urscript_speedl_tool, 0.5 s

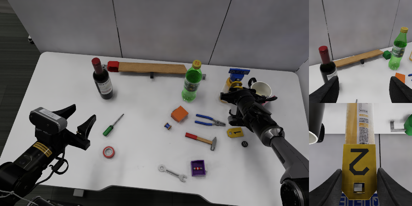R 296 761 442, 8 64 77, -99 0 10, 37. L -192 595 272, 44 33 83, 88 -1 -47, 60. Camera 938, 0 89 46, 100 0 0

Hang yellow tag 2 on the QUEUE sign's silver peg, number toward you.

speedl(in_tool([-0.011, 0.001, 0.016, 0.00, 0.02, 0.03]), a=5) # right
rq_move(189) # right
speedl(in_tool([0.000, 0.000, 0.000, 0.00, 0.00, 0.00]), a=5) # left
rq_move(101) # left
